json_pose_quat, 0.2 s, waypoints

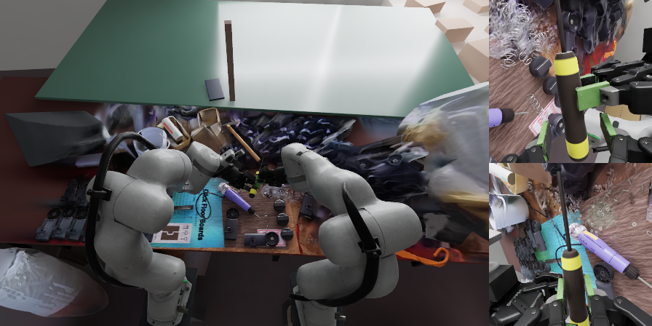R 432 -60 210, 19 74 -65, -15 -63 -76, 26. L 392 -40 203, -20 -79 -58, -14 -56 82, 65. Camera -175 -25 1260, 55 3 -83, 4 -100 -1
{"right": {"position": [0.432, -0.060, 0.210], "rotation": [0.418, -0.900, 0.110, -0.053], "gripper": 0.026}, "left": {"position": [0.392, -0.040, 0.203], "rotation": [0.457, 0.881, -0.108, -0.055], "gripper": 0.065}}

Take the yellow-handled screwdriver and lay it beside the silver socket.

{"right": {"rotation": [0.417, -0.900, 0.110, -0.053], "gripper": 0.001}, "left": {"position": [0.392, -0.039, 0.202], "rotation": [0.455, 0.882, -0.109, -0.055], "gripper": 0.064}}
